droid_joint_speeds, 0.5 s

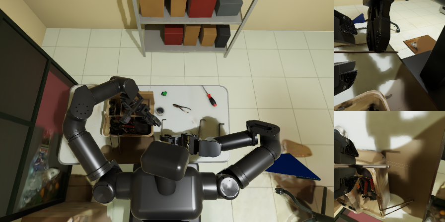R joints 88 -123 -53 -152 55 16 39, 246 21 179, 26 63 -73, -22 78 59, 7. L joints 62 149 44 -87 -35 -67 19, 313 64 222, -46 -57 -68, 25 65 -72, 31. Camera 70 6 1223, 32 -1 -95, 1 -100 1

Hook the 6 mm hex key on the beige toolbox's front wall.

[0.05, 0.02, -0.05, 0.00, 0.03, -0.02, 0.01, 1.00, 0.04, 0.02, 0.03, 0.03, -0.04, -0.01, 0.05, 0.62]
